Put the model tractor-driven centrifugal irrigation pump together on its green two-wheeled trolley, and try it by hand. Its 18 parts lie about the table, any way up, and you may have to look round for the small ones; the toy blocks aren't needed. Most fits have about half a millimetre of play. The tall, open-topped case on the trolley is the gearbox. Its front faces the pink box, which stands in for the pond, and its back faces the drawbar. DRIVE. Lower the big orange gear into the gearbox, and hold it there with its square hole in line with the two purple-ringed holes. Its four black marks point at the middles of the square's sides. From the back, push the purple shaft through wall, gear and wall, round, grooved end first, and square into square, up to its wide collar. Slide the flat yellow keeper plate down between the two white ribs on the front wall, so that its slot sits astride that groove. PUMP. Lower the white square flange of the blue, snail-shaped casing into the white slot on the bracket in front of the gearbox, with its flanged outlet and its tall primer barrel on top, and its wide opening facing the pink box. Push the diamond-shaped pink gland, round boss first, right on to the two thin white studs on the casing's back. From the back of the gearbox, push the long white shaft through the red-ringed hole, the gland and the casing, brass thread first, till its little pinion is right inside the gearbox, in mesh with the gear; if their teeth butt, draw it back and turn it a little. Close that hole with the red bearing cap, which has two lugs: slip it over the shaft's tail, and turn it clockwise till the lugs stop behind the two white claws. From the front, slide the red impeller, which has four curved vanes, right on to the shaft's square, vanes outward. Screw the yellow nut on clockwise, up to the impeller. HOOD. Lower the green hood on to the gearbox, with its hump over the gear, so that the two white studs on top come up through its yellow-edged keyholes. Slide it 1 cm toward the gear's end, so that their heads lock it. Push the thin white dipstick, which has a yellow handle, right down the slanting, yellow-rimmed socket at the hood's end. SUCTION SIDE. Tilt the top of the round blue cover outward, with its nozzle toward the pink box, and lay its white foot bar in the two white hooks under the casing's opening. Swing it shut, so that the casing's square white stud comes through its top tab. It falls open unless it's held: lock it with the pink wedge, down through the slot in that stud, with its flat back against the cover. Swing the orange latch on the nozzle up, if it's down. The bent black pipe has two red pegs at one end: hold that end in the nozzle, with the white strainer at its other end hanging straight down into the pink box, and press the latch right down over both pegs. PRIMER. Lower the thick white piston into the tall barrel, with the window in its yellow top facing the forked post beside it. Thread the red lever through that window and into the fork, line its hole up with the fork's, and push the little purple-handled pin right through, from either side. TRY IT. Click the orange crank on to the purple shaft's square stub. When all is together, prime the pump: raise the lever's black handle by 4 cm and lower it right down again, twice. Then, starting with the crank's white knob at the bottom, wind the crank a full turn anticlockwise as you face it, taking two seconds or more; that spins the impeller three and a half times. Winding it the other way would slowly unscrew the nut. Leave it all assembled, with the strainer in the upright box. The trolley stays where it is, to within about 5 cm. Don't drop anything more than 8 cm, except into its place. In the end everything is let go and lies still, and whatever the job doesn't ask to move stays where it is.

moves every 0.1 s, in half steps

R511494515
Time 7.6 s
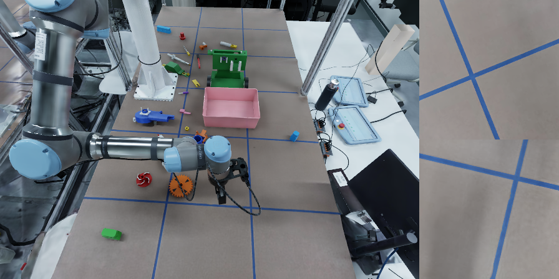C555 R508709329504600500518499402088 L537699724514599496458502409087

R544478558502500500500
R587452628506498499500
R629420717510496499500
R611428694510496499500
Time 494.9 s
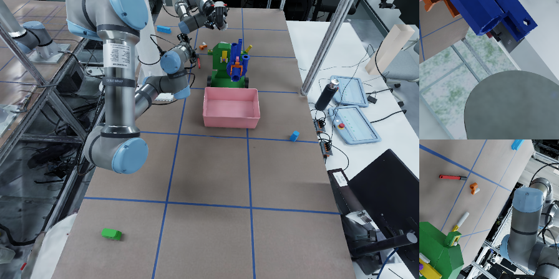C555 R475653499520531593455419537048 L512638515538503407574439528037

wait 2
R504496502502502498500
R517480506511506491500
R535458511525512484500
R554434515540522476500
R571408509553530471500
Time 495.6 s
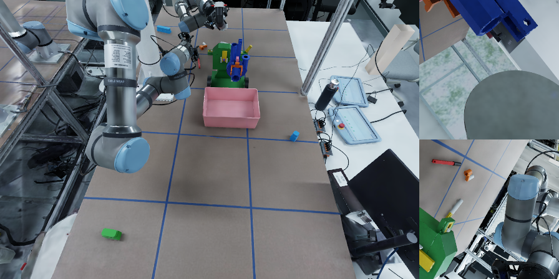C555 R478650500524525594453419534048 L512638515538503407574439528037

R582392496565540470500
R590382475574546471500
R590386453578550476500
R586398433577552483500
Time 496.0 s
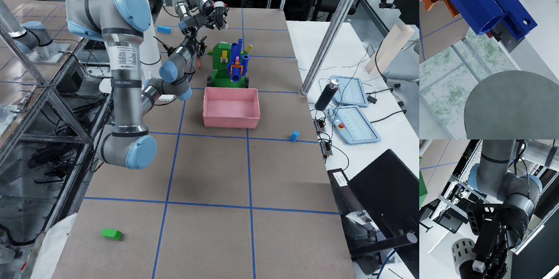C555 R488637499541495591446418520048 L512638515538503407574439528037

R577418422571550491500
R565442421562542496500
R548464433546532500500
R532480453530522501500
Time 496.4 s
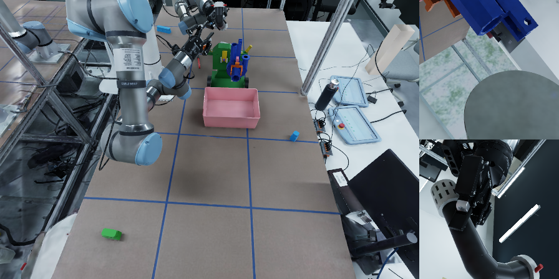C555 R497627489558467575445416505048 L511638515538503407574439528037

R519490472518512500500
R511496485510506501500
R505498493506504499500
hold
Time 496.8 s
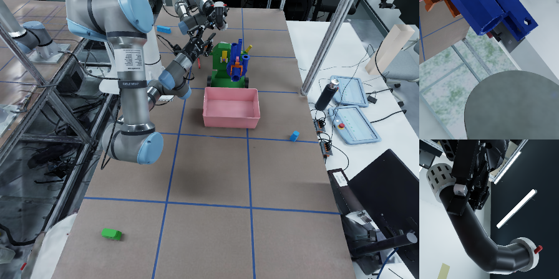C555 R499627487561463570446416503048 L511638515538503407574439528037

hold
hold
hold
hold
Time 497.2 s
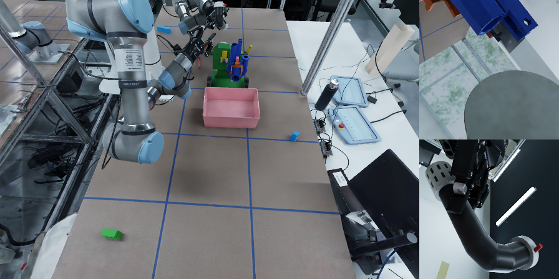C555 R499626487561462569446416502048 L511638515538503407574439528036

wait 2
R498500500498498500508
R498500500498498500508
R498500500498498500508
R500498498500500500508
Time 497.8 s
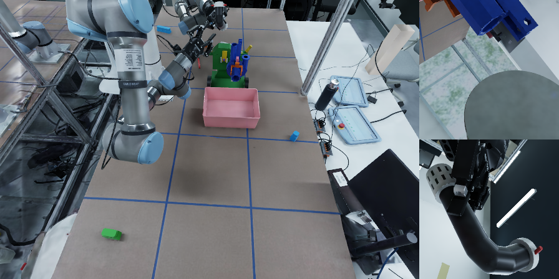C555 R499627487561463570446416503054 L511638515538503407574439528036

hold
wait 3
R505502514494502497500
R515512553474502484500
R532524601449504469500
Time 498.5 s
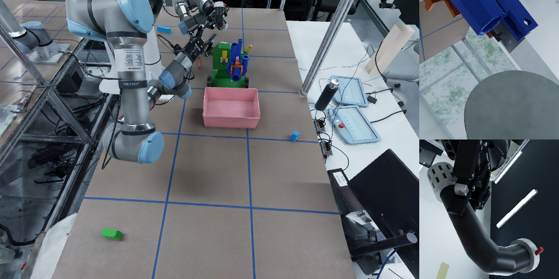C555 R499627489561464571444417506056 L511638515538503407574439528036

R552540646423504453500
R570550668408504445500
R578554665408502443500
R569546636423500453500
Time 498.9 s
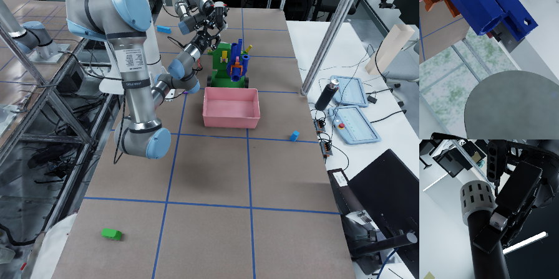C555 R506631507556477580429438532056 L511638515538503407574439528036

R551534592447500469500
R531522555466500481500
R517512529481500490500
R509508515491500495500
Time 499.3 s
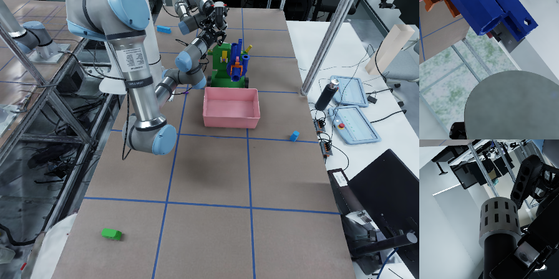C555 R511634515554486583423452542056 L511638515538503407574439528036

R505504508
R503504506
R502502504
R500502502
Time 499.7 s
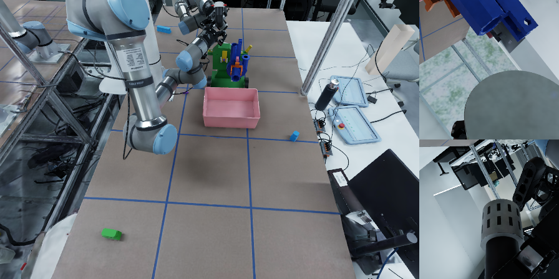C555 R512635516554486583422453542056 L511638515538503407574439528036

hold
hold
hold
R498500498500500502460
R498500498500500502460
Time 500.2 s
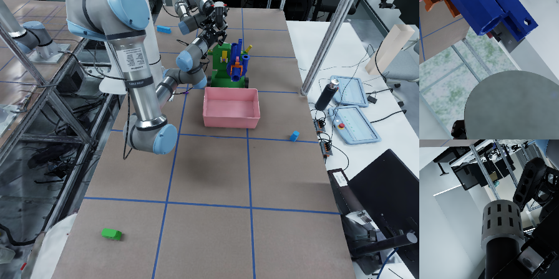C555 R512635516554487583422453542056 L511638515538503407574439528036

R500500498500500502460
hold
R500500500500500500460
R500500500500500500464
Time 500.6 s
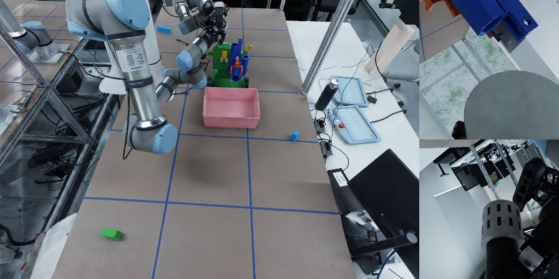C555 R512635516554487583423453542037 L511638515538503407574439528036

R500500500500500500464
R500500500500500500464
hold
hold
L500500502500500500514
